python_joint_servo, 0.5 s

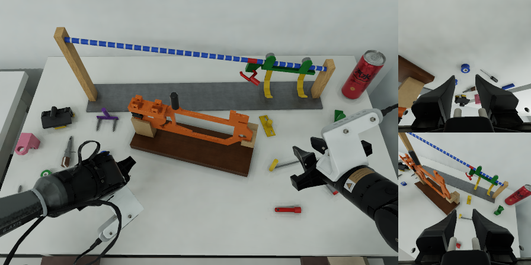R joints 21 49 -31 -2 23 -6, 249 -201 204, 76 26 -60, 41 -91 12, 31. L joints -40 85 -39 28 50 75, 228 215 62, 28 26 -92, -71 71 -1, 41. Camera -4 -7 705, 50 2 -87, 1 -100 -1
right.servo_j([0.362, 0.850, -0.533, -0.031, 0.403, -0.104])
right.gripper.move(0.031)
left.servo_j([-0.703, 1.482, -0.680, 0.487, 0.871, 1.313])
left.gripper.move(0.041)

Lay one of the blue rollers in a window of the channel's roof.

right.gripper.move(0.030)
left.servo_j([-0.669, 1.528, -0.642, 0.526, 0.738, 1.298])
